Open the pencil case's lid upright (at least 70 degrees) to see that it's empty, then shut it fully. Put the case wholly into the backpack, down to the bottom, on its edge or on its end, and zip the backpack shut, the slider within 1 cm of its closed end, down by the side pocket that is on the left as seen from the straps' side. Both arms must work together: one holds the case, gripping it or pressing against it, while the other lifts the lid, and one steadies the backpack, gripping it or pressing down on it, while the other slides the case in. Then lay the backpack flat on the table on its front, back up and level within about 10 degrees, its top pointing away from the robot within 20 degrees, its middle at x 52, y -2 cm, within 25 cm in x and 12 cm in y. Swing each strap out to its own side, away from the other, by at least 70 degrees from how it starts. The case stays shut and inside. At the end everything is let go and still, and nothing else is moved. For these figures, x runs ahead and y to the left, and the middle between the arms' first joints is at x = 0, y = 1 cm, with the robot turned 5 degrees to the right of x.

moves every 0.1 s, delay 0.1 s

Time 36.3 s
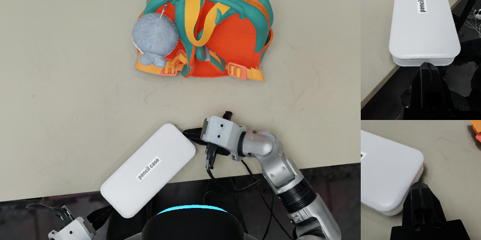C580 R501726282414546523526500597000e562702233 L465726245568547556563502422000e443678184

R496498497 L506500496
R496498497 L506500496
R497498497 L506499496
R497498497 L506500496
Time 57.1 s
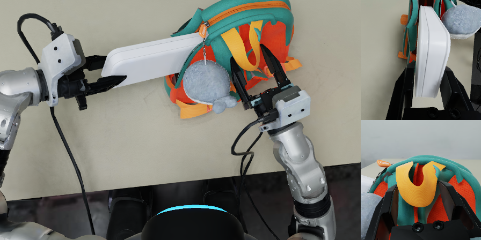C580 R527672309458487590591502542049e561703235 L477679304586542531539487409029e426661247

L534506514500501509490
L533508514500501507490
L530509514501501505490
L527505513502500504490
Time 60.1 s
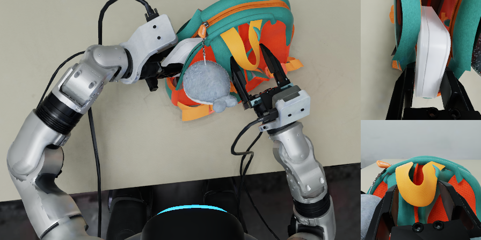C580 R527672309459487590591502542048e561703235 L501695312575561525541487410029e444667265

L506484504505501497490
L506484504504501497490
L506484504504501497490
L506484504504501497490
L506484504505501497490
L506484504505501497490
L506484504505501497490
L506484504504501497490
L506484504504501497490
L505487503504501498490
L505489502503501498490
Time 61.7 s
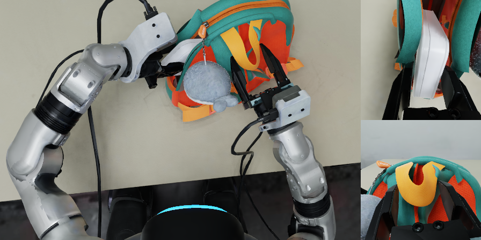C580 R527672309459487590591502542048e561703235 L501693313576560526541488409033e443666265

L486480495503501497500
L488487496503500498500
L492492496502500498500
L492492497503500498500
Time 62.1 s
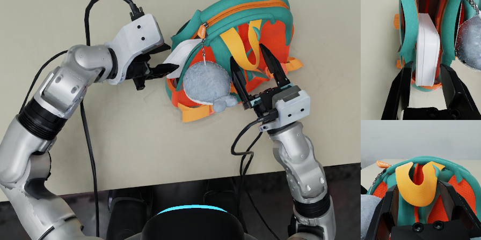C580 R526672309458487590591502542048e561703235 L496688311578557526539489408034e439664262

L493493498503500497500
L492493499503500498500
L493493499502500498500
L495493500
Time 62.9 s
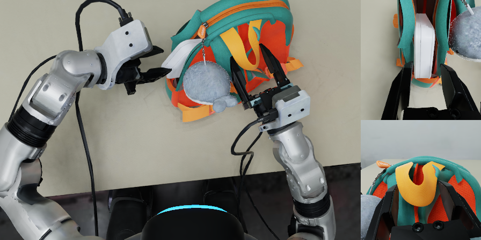C580 R526672309458487590591502542048e561703235 L494686309580554526537490408034e436664260

L497497503
L497497503
L497497503
L497497503
L497497503
L498498502
L498499502
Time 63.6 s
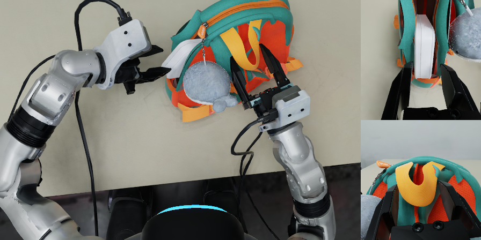C580 R526672309458487590591502542048e561703235 L493686309580554527537491408034e436664260

hold
hold
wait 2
L499500501500500500465
L500500500500500500465
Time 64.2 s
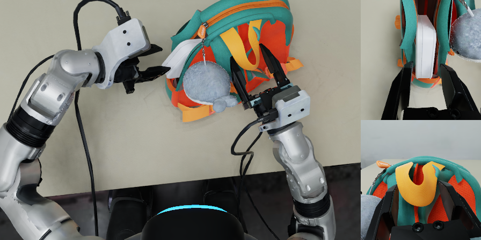C580 R526672309458487590591502542048e561703235 L493686309580554527538491408027e436664260

L500499500500500500480
hold
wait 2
L502506500501500499500
L503512501500499498500
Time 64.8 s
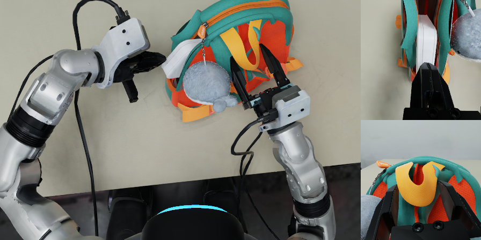C580 R527672309458487590591502542048e561703235 L493686309580554527538490408000e436665260

L509516503501499495500
L514516504502499493500
L517516506504499492500
L518513507504499492500
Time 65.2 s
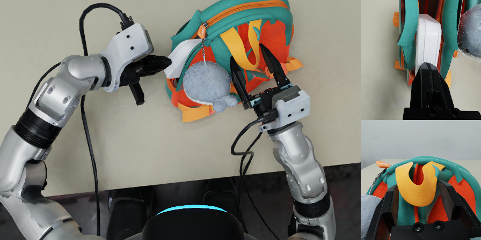C580 R527672309458487590591502542048e561703235 L497693310583548529539488409000e437670259

L513508505504499494500
L510508504503499495500
L510509502503500495500
L511508502502500495500
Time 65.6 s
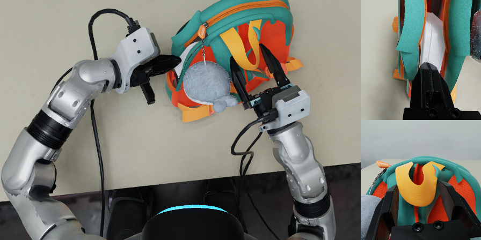C580 R527672309458487590591502542048e561703235 L500696312585542532540489409000e439675259

L507506501502500497500
L505505501
L506507500501501498500
L507508500501500497500
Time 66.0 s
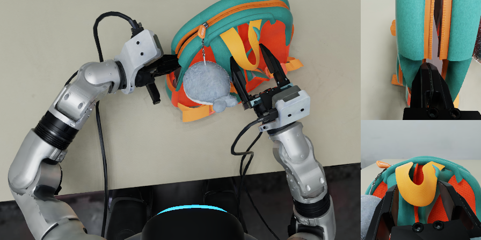C580 R526672309458487590591502542048e561703235 L503697313587538533540489409000e441678259

L507509499501500497500
L507509499
L505506499
L504504499
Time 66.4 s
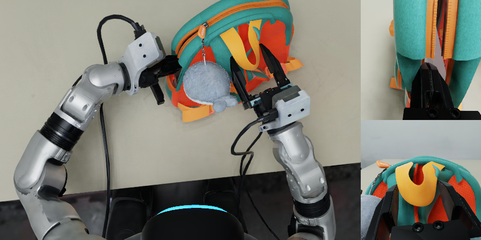C580 R527672309458487590591502542048e561703235 L504699313587535534540489409000e442680259

L503503498
L502503498
L502503498
L502503498
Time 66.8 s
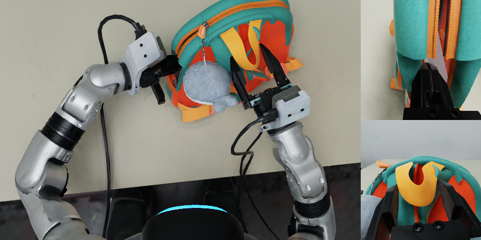C580 R527672309458487590591502542048e561703235 L504700313587535534540489409000e442680259

L503502498
L503502497
L503502497
L503502497
L503502497
L503502497
L503502497
L503502497
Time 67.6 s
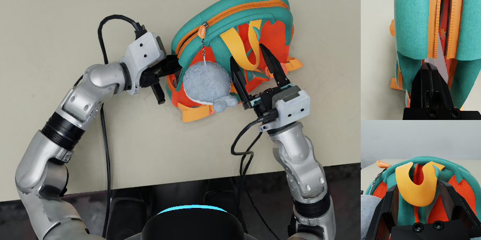C580 R527672309458487590591502542048e561703235 L504700313587535534540489409000e442680259

L502502498
hold
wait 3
L488493495
L475486491
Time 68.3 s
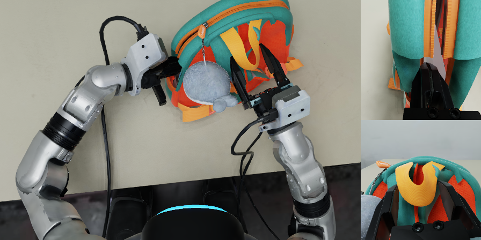C580 R527672309458487590591502542048e561703235 L504701312587536534539490409000e440680258

L469480489
L476465490502498497500
L481453491503496497500
L493443494505492497500
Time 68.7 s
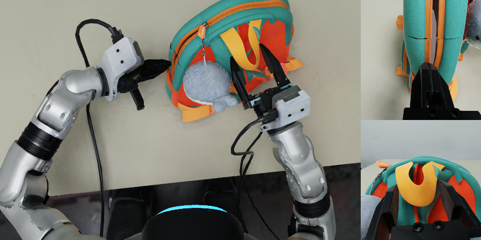C580 R527672309458487590591502542048e561703235 L494693310586536536542491409000e435676255

L503440498506490498500
L517441504507488498500
L523447509507487498500
L516469507504491499500
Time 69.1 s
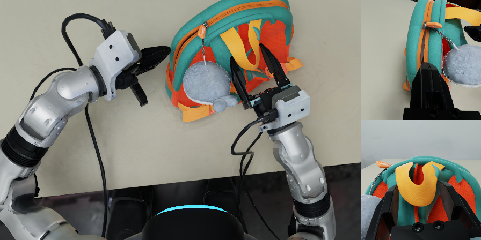C580 R527672309458487590591502542048e561703235 L497672310582529550552499415000e433670255

L504489503500495500500
L497499502
L499498501
L499498501
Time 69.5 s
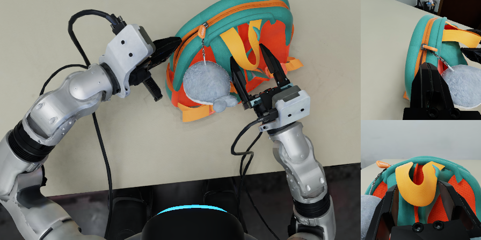C580 R527672309458487590591502542048e561703235 L500668311579529555557500418000e436668259

L499498501
L499498501
L499498501
L499498501
L499498501
L499498501
L499498501
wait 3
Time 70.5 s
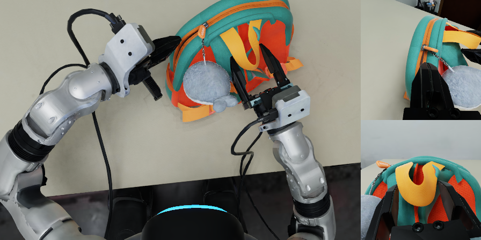C580 R527672309458487590591502542048e561703235 L499667312578528555558500418000e436668259

hold
L500500500500500500540
L500500500500500500540
L500500500500500500540
L500500500500500500525
L500500500500500500512
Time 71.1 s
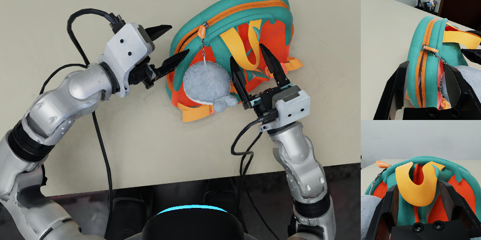C580 R527672309458487590591502542048e561703235 L499667312578528555558500418048e436668259

hold
hold
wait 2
L504501504499501501500
L508502508498503503500
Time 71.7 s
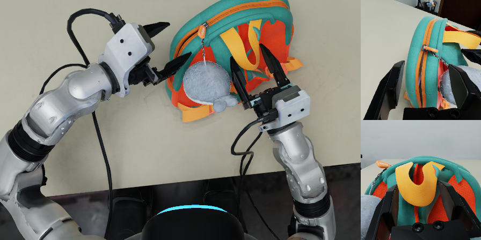C580 R527672309458487590591502542048e561703235 L500667312579528555557500418055e436668259

L511505511498503505500
L510510512497502506500
L506509508497501504500
L504508507498500504500
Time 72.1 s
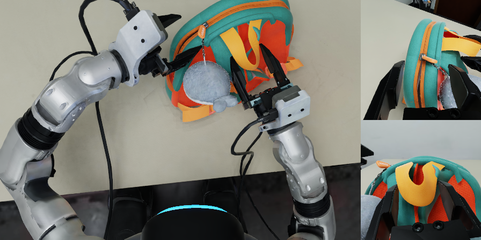C580 R527672309458487590591502542048e561703235 L504667315580532551554499416055e440666263

L505507506499500503500
L507506506499501503500
L504506505
L503505505499501503500
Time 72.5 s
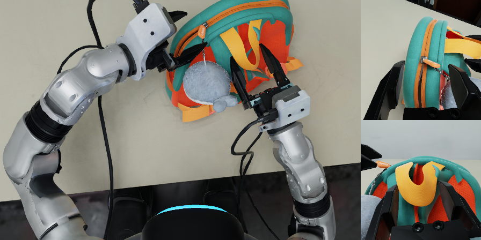C580 R527672309458487590591502542048e561703235 L506668317580535549553499415055e443665265

L504505504
L506504505
L506505505499501503500
L504503504
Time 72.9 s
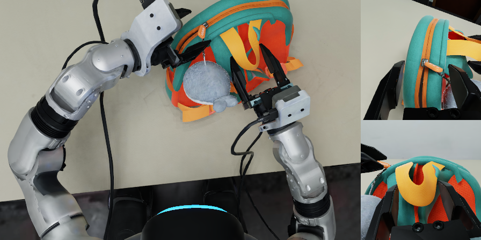C580 R527672309458487590591502542048e561703235 L508669318580537548552499415055e445664266

L501503503
L499503501
hold
hold
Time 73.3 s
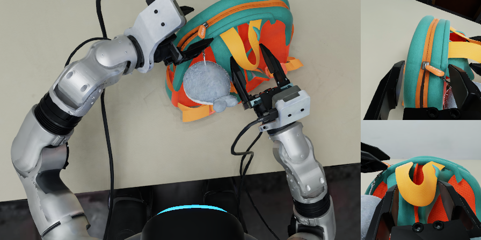C580 R527672309458487590591502542048e561703235 L509670319580538547551499414055e446663267

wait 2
L500501500501500501460
L500501500501500500460
L500500501501499500460
L496501506501496501477
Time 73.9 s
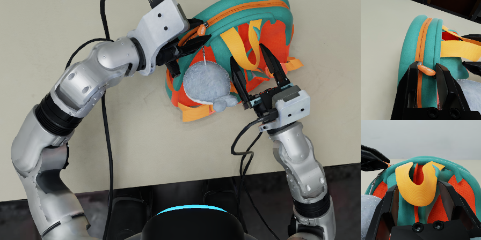C580 R527672309459487590591502542048e561703235 L510669317581537545549499413020e446663267

L497504502499498501484
L497504502499498501484
L497504503499498501484
L496504503
L497504503
L497504502
L497504502
L497504502
L497504503
L496504503
L497504502
L497504502
L497504503
L497504503
L497504503
L497504502
L497504502
L497504502
L497504502
L497504502
L497504502
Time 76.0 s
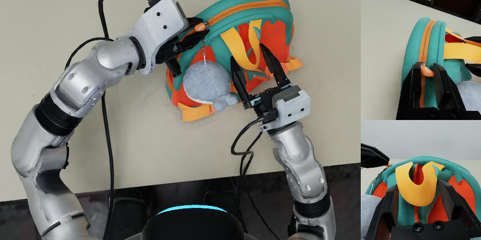C580 R527672309459487590591502542048e561703235 L510669318580537546550500413016e446663267

L497504502
L497504502
L498504502
L494507501499499500490
L490509500500499499490
L485514496501499498490
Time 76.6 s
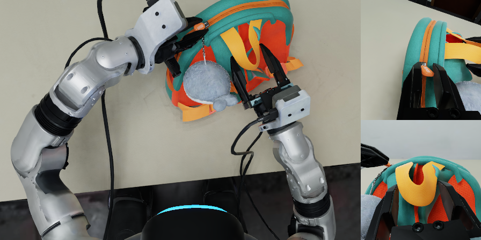C580 R527672309459487590591502542048e561703235 L509669318581536547550500414015e445664266

L481518494501499498490
L481521491501499498490
L481523491501499498490
L482527490502499498490
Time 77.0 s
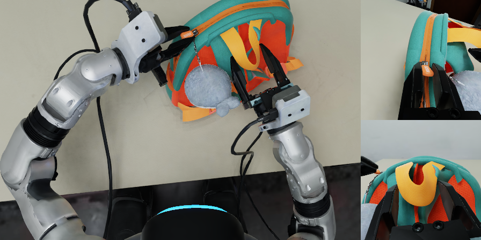C580 R527672309459487590591502542048e561703235 L503673315583529548550500414014e439670260

L482531489501499498490
L484534490501499499490
L486536490501499499490
R499497499 L489535491501500498490
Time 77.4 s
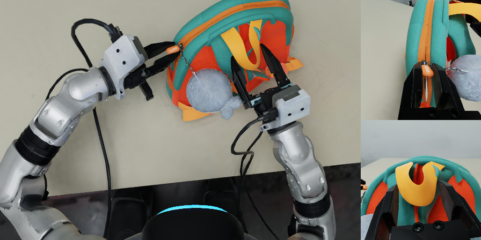C580 R527673309459488591591502541048e561703235 L498681312584524549551500414014e434677254

R498497498 L490534492502500497490
R497498498 L493532494502499497490
R497498498 L495530495502499497490
R497498498 L497519497
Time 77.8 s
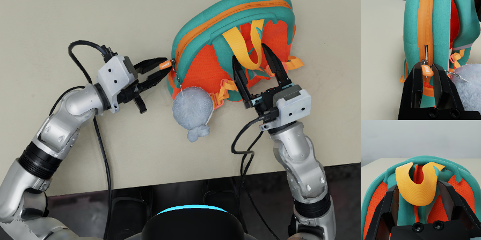C580 R528673309460488591591502540048e561703235 L494693309584520550551499414014e433683248

R497497498 L498516498502500498490
R497498499 L499515499
R498498499 L499514499502499498490
R498498499 L500511500
